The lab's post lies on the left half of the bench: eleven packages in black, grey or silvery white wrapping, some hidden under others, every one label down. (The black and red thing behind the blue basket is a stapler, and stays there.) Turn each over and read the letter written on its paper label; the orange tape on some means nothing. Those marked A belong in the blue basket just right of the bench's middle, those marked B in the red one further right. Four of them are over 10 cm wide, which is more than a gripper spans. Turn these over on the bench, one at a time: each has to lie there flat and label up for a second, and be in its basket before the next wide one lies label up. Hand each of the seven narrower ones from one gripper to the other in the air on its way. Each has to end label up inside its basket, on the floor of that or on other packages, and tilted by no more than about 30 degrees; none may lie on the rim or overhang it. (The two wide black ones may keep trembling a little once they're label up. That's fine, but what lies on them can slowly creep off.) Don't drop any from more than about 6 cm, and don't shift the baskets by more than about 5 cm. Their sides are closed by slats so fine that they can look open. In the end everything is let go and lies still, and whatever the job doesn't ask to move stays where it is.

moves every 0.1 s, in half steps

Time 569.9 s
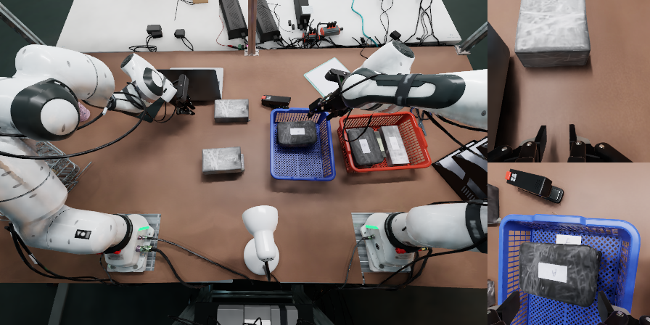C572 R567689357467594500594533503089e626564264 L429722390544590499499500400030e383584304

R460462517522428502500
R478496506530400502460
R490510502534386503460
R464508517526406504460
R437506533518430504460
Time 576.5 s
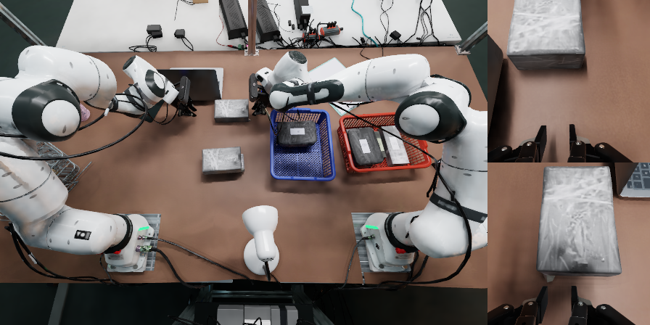C572 R502720387459591499498500600031e605607315 L431723388544590498499499400030e384584303

R422518513 L512516506
R424522515 L514518506
R428524517 L514518506
R444526517 L512516508
R450528517 L518516508
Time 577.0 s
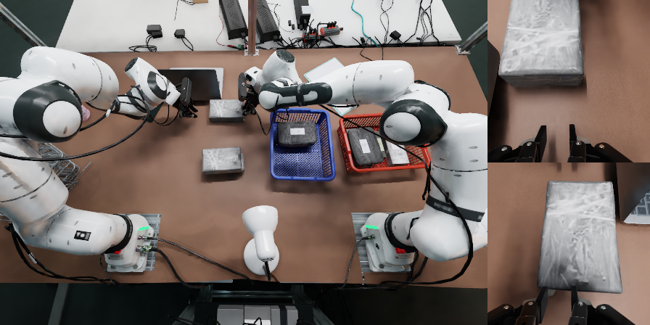C572 R491719386458591498497501600031e599612315 L432723387544590499499499400030e385584303

R456530517 L522514510
R458532515502504496500 L526514510
R460532513502504496500 L526516512
R468534511502504496500 L522516514502494500500
R472534512500504496500 L522516514500492500500
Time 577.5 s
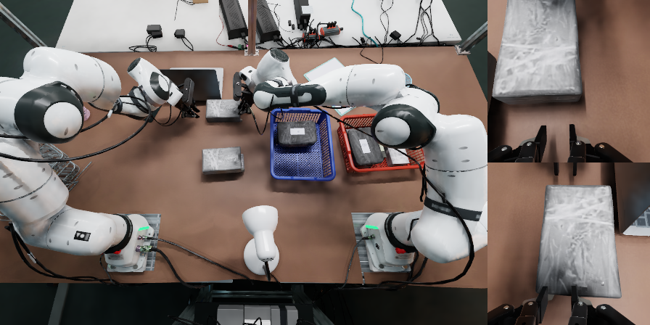C572 R486718387458591498498501600031e596616314 L434723386544590499498500400030e385584303

R476534512500504496500 L524516514500492500500
R478534512500504496500 L526516516500494500500
R478534510502504496500 L528516516502494500500
R480534510502504496500 L524516518502494500500
R484534510502504496500 L520516520502494500500
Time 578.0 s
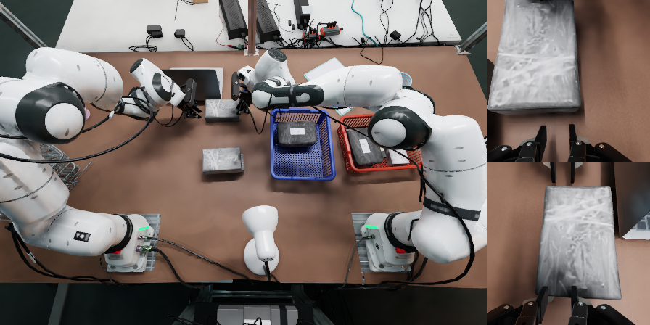C572 R484718387457590498498501600031e595617314 L437723386544590499498500400030e386584303

R486534510502504494500 L516516520500494500500
R488534508502504494500 L514516520500494500500
R488534508502504494500 L512516520500494500500
R488532508 L512516520500494500500
R490532508 L512514520
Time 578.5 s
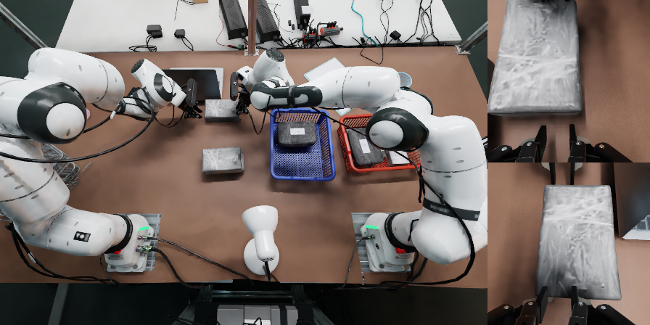C572 R484719387459591499498501600031e594618314 L438724386544590500500500400030e387585303

R490532508 L510510518
R490532508 L506506512
R490532508 L500502508
R490532508 L496498502
R490532508 L494496498
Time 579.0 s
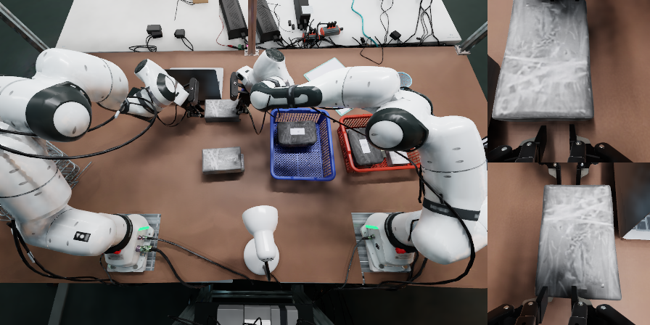C572 R484719387459591499498501600031e594618314 L439726389544590501502500400030e387587305

R490532508 L494496496
R490532508 L494496496
R490532508 L494496496
R490532508 L496496496
R490532508 L496496494
R490532508 L498496494
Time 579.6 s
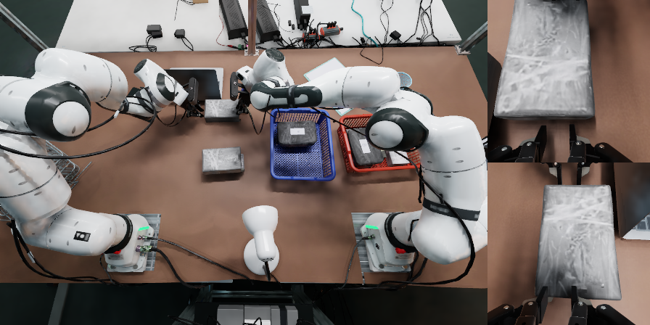C572 R484719387459591499498501600031e594618314 L439726389544590501502500400030e387587306

R490532508 L498496494
R490532508 L498496494
R490514508 L498478494
R490496508 L498460494
R502494508 L482464494
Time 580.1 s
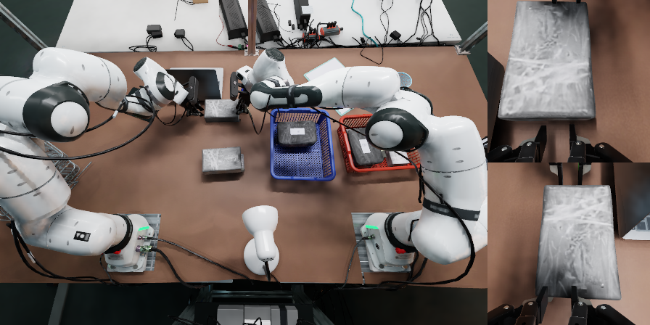C572 R483718387459591499498501600031e594618314 L439724390544590501501501400030e386586305

R512494508 L468474489
R520492508 L458488485
R526492508 L456500483
R532490507 L464502485
R534490505 L472502486
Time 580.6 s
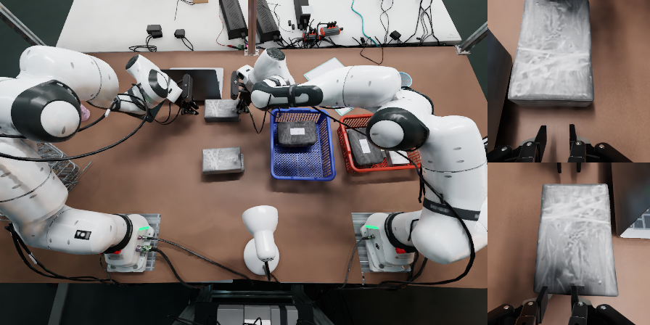C572 R485718388459591499499501600031e594617314 L433721390544590501504500400030e384584303

R534490503 L476500488
R530486500 L476500488502506500500
R528484500 L476498488502506500500
R522484498 L478498488500506500500
R518486498 L484498488
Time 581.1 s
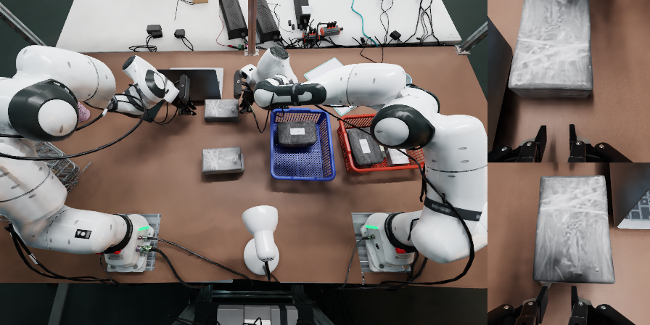C572 R488718388460592499500501600031e596615314 L430722389543590501504500400030e383584303

R514488498 L488498488500506498500
R512488498 L492498488500506498500
R510488498 L494498488502506498500
R510490498 L494496490502506500500
R506492498 L496496490
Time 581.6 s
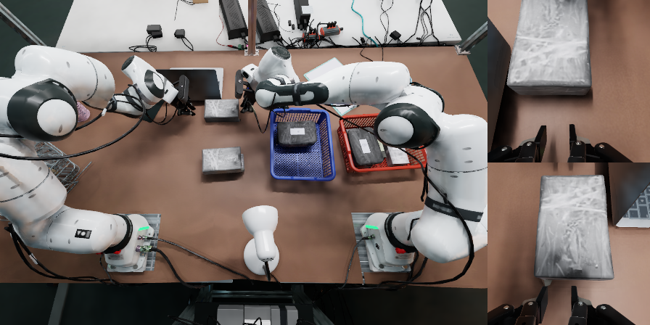C572 R489717388460592500500501600031e597613314 L429722389543590501503500400030e382583303

R504496498 L496496492
L496498494
L498498496
R498502502
R498502504 L504500500
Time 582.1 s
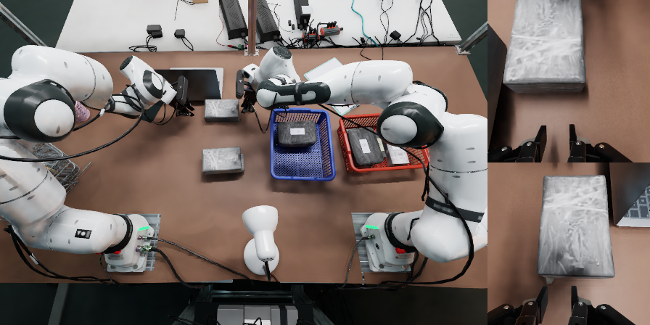C572 R490716388460592499500500600031e598612314 L428721388543590501501500400030e382583302

R498502504 L506500502
R498502504 L506500502
R498502504 L506500502
R498502504 L504500502
R498500504 L502500504
R496500504
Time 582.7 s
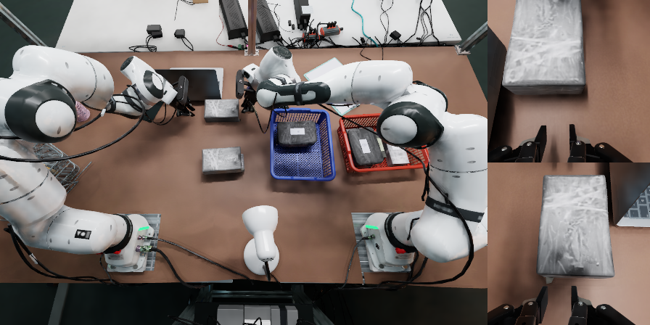C572 R490716388460592500499500600031e598612314 L429722388543590501501500400030e383583302

R496500502
R496500502
R496500502
R496500502
R512522504 L506504504
R530544504500502502500 L510508506
R524550504 L514512506
R516550500 L516516508500502498500
R494532496 L518520510
R476516494 L518524512
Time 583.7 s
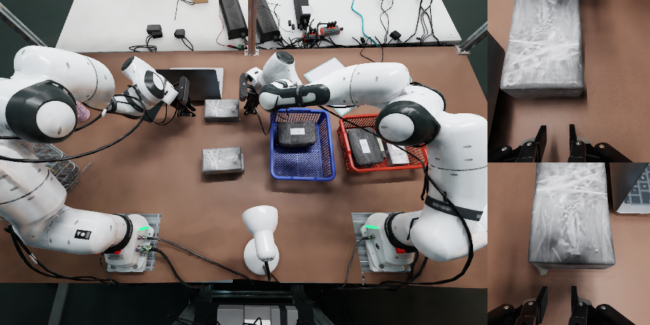C572 R493722389459591500500500600031e599615315 L430722387544590500500500400030e383583302

R462506495 L520528514
R454502499 L522530516
R462504499 L518526518
R466508501 L524524518
R472510502 L528520518
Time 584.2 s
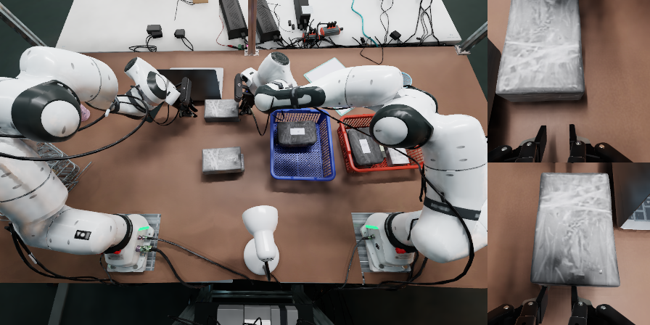C572 R487721388458591500499499600031e596617315 L432723387544590500500500400030e384584303

R474510504498504496500 L532518517
R478510504498504496500 L528516516
R480510502498506496500 L526516516
R482510502498506496500 L526518516
R482510500498506496500 L528518516
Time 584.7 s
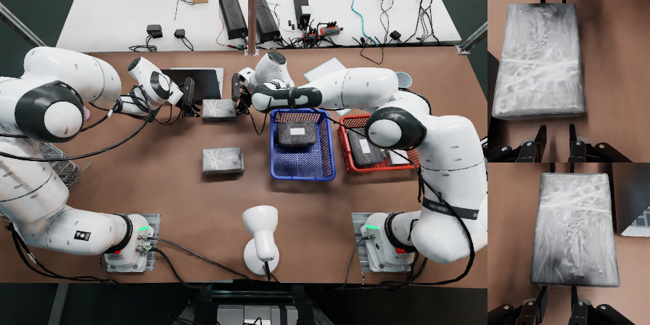C572 R484722389457590499498500600031e594620315 L435723387544590499498500400030e385584303

R484508500498506496500 L530518514
R486508500498504496500 L524518514
R490508500498504494500 L518518516498494500500
R492508500500504494500 L514518516498494500500
R492508500500506496500 L514518516498494500500
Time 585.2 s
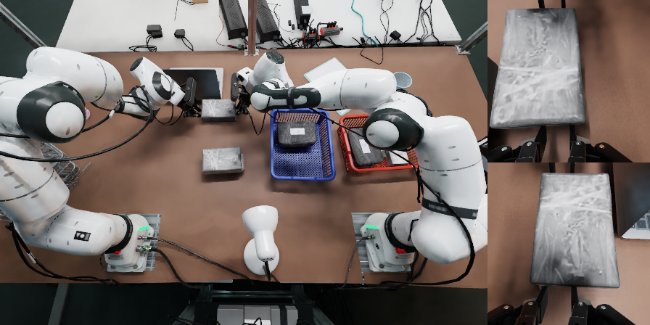C572 R483722389458591499498500600031e594621315 L437723387544590499497501400030e386585304

R492508500500506496500 L514518514498494500500
R492508500 L514516514498494500500
R492508500 L514516514
R494506500 L514512512
R494506498 L514508508
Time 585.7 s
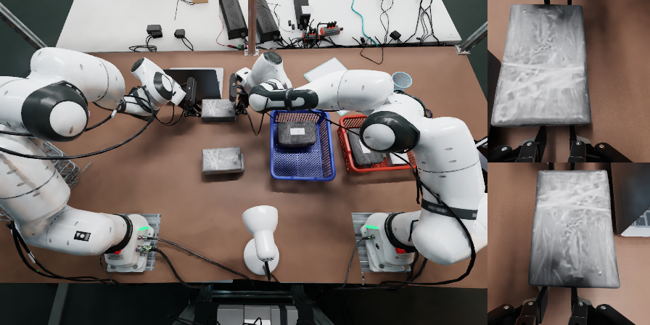C572 R483722389460592500500500600031e592621314 L437725389544590500500500400030e386586305

R494504498 L514504506
R496504498 L512502504
R494502498 L510502502
R494502498 L510502500
R494500498 L508500500
R494500498 L508500500
R494500498 L508500500
R494500498 L508500500
R494500498 L508500500
R496500498 L508500500
R494500498 L508500500
R494500498 L508500500
R494500498 L508500500
R500500498 L514484500
R504500498 L520468498
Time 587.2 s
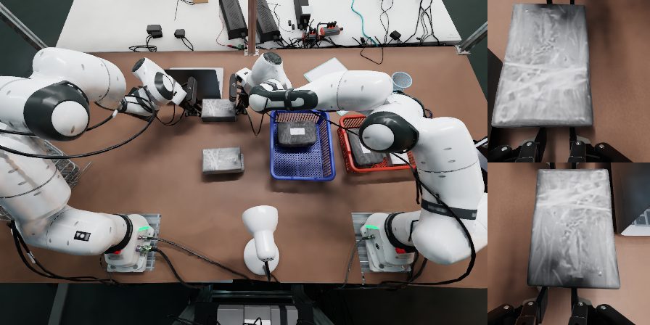C572 R483723389460592500501500600031e592622314 L437725389544590500501500400030e386586305

R508502498 L526448498
R510502496 L532432497
R512504494 L540416491
R514506490 L546404485
R516506488 L554400481
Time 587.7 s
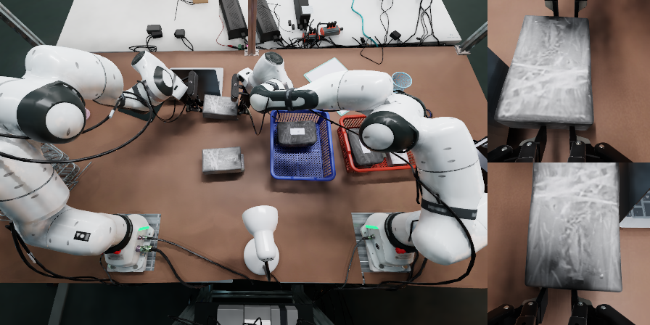C572 R486725390461592500502500600031e593622314 L440717392544590502502501400030e386584303

R518508486 L560402477
R518508486 L564410475
R520508486500496506500 L566420473
R520506486500496506500 L568430473
R520504486502494506500 L568440473496504502500
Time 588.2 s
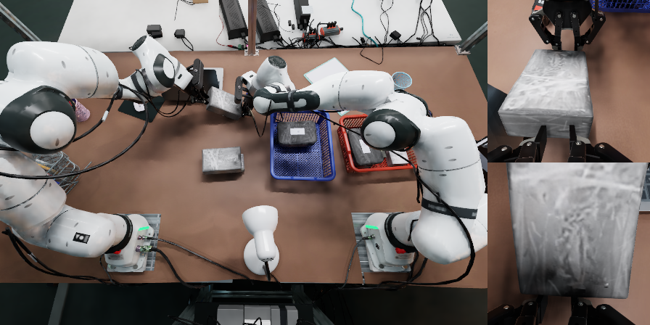C572 R489729390461592501503501600031e594622315 L451702392545589503502502400030e388579297

R518502486502494506500 L568450475496504502500
R518502486502494506500 L564460475496504504500
R514496486500494504506 L556472475494504504500
R516496484500494504506 L556480475494504504500
R518496484500494504517 L558486475494504502500
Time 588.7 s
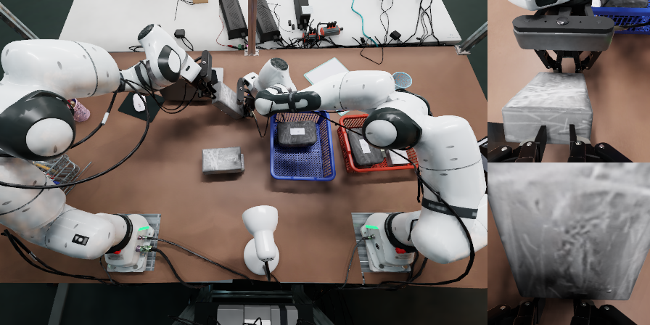C572 R491731390461592501503500600036e595622316 L460693392545589503502502400030e389578294

R500500500500500500512 L500500500500500500500
R500500500500500500511 L500500500
R490494502 L490508498
R492494504 L490506498
R494494504 L490506498
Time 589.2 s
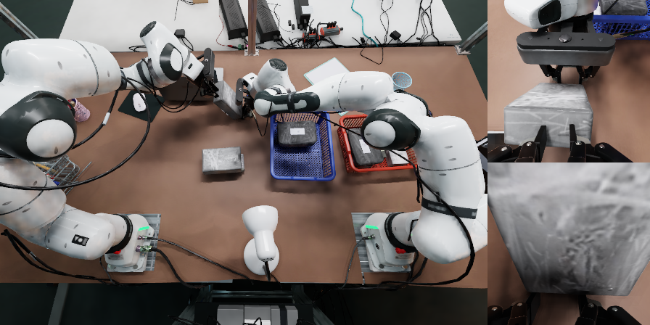C572 R489731390461592501503500600048e594622316 L462692393546589503502502400030e390578294

R498494504 L490506498
R512492498500496502500 L508512482496502504500
R524490494502494504500 L529518466494504506500
R528490492502494504512 L545512469494504506500
R532492493502494504512 L554506471494506506500
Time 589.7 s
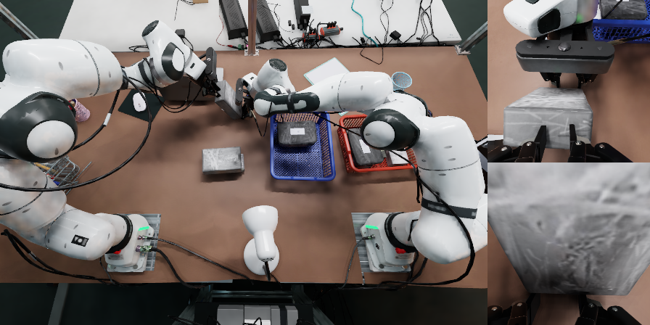C572 R490731390461592501503500600054e595622316 L466690392545589503502502400030e391578294

R552484493500494504527 L566506471494506506500
R566476493500494504516 L570506473494506506500
R580448491500494502528 L562512479494504506500
R584420487500494502515 L552516487494504506500
R582394479498494500513 L536518493496504508500
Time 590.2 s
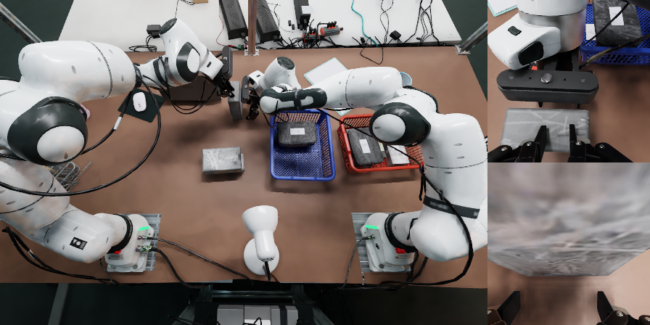C572 R495728393459591502504499600088e599618317 L481687389547588502501501400030e395580294

R580382473498492498500 L526518494496504508500
R573396467498492498500 L512516496496504508500
R577404463496492496500 L498516494496504508500
R581408461494492498500 L488514494496504508500
R577422461494494498500 L482514492496504508500
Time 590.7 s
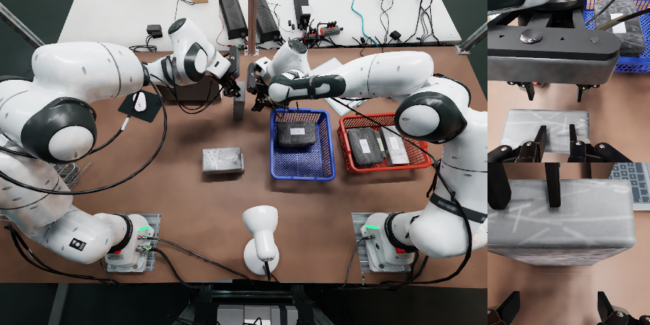C572 R502711394459591504503497600088e606605314 L487688390547588501501501400030e398582296

R579416463494494498500 L484502492496504508500
R581412463494494498500 L486490492498504508500
R569430461494494498500 L486490492498504508500
R555422465494494500500 L488478492498502508500
R539416469494494500500 L488468494498502508500
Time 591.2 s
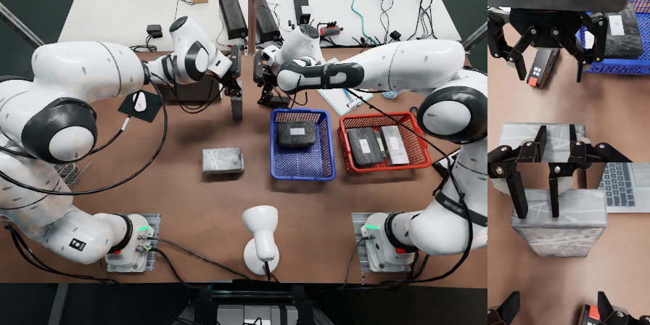C572 R508698394459591504504498600088e611597311 L488686389546589501501500400030e398582296

R528418470494492500500 L486462496498502508500
R528438472478532500500 L462458495500502508500
R528460474460572501500 L438456495500502508500
R530480476452592501500 L406466492500502508500
R530490478454592499500 L378476492500502508500
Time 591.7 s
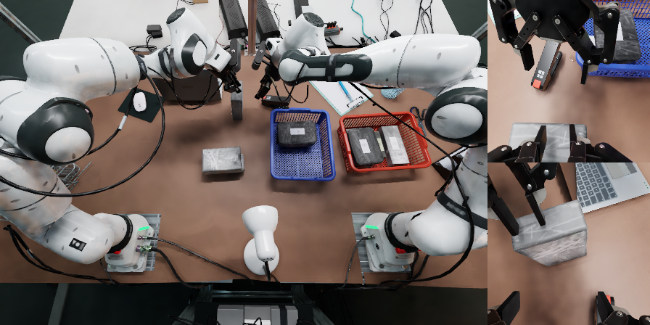C572 R507690393458591502535514593088e611593308 L486681391546589501502500400030e397581295

R530490480456588499500 L360486486500504508500
R530488480468560497500 L384492478500506506500
R530484482470558498500 L386496472500506506500
R532482483468564499500 L388496470500506504500
R532482485462576499500 L380498470500506502500
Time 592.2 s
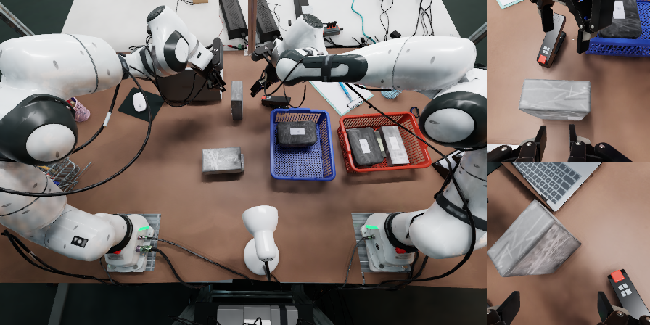C572 R507691392459591502571531563088e608593306 L469682393544590501502500400030e391577293

R532482485470558500500 L396494470498506500500
R532482483466568499500 L393492468498506500500
R532482483462576499500 L395490468
R532482483462578499500 L401490468
R522470488472556494500 L423488469
